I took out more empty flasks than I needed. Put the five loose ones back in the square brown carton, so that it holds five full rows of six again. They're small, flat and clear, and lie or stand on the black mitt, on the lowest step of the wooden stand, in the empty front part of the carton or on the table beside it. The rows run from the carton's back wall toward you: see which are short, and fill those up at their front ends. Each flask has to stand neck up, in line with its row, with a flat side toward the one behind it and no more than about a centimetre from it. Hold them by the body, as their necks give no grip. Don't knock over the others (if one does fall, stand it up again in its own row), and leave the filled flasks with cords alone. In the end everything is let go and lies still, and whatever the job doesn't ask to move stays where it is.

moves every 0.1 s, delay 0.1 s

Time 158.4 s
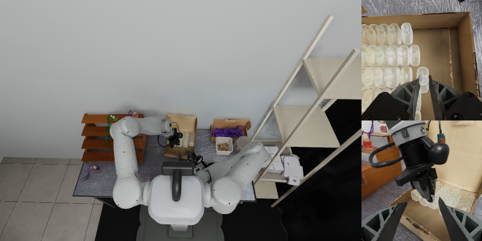C557 R497782378456536582588501547050e590718344 L493809402537593497485503401015e429691365

L501506501
L501506501
L500505501
L500506500
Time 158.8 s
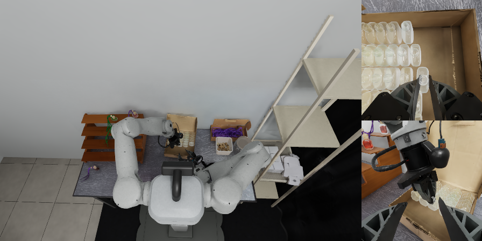C557 R497782378456536582588501547050e590718344 L493811403537593497485503401015e430692366

L500506501
L500506501
L500506501
L499506500
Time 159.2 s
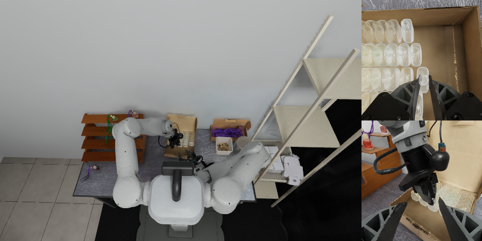C557 R497782378456536582588501547050e590718344 L493813403537593497485503401015e431694366

L499506500
L500506501
L500506501
L500506500
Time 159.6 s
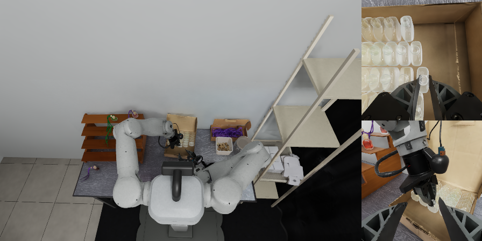C557 R497782378456536582588501547050e590718344 L493815403537593497485503401015e431695366

L499504500
L500502500
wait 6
L499501500500500500514
L499501500500500500510
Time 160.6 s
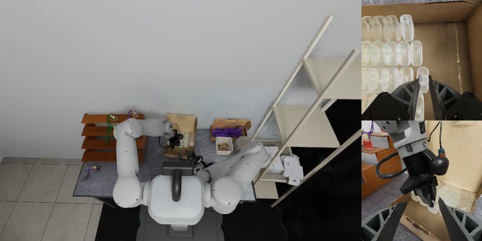C557 R497782378456536582588501547050e590718344 L493816403537593497485503401015e432696366

L499501500500499500507
hold
hold
hold
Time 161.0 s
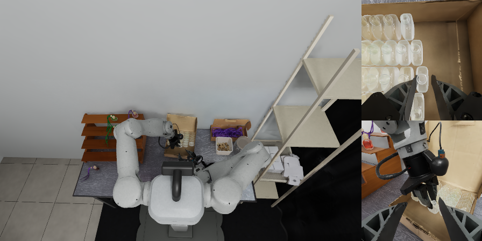C557 R497782378456536582588501547050e590718344 L493816404537593498485503401024e432696366

L500495499
L500490499
L501485502
L501483502
L500481502
